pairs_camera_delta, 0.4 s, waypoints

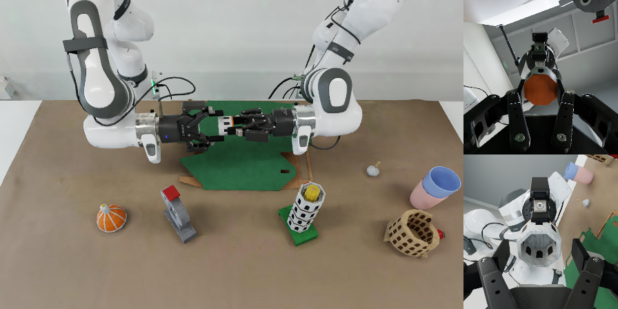R -25 -76 827, 99 -6 8, 0 80 59, 75. L -4 -77 826, -100 6 -5, 8 59 -80, 48. Camera 878, 2 -58 -81

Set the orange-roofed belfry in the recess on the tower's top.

R: position x=-47 y=+0 z=+3 rotation rx=-3.3 ry=-1.9 rz=+1.9 grip=-1 | L: position x=+50 y=+6 z=-33 rotation rx=-7.5 ry=+13.8 rz=-6.7 grip=-39
